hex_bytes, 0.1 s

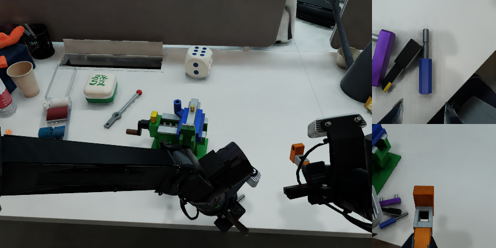R 213 411 274, -16 65 75, 98 1 20, 14. L 76 570 284, 32 91 26, 63 0 -78, 38. Camera 616, 0 73 68, 100 0 0

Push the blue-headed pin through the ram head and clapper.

800800800800800800FFF7F9801840800800800949
